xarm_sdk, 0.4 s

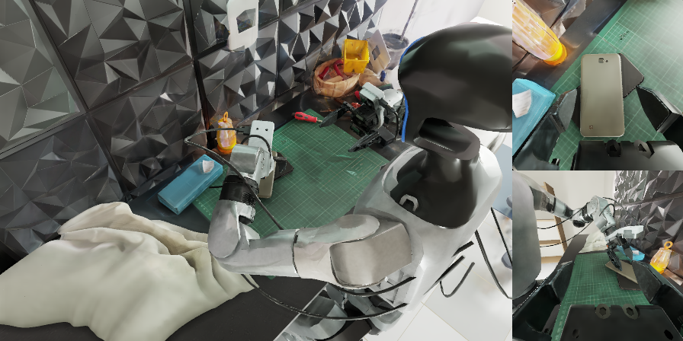R 214 -116 139, 13 99 -2, 99 -13 -2, 82. L 323 6 47, 39 -50 -78, -79 -62 1, 82. Camera -38 367 663, 45 -43 -78, -69 -73 0
right.set_servo_cartesian([213.6, -116.0, 138.8, -139.6, -88.3, 42.1])
right.set_gripper_position(850)
left.set_servo_cartesian([322.7, 5.6, 47.1, 179.5, -39.1, -51.4])
left.set_gripper_position(850)

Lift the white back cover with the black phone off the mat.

right.set_servo_cartesian([213.5, -116.1, 138.8, -136.9, -88.2, 39.2])
left.set_servo_cartesian([324.3, 9.3, 39.8, 179.7, -39.6, -50.9])
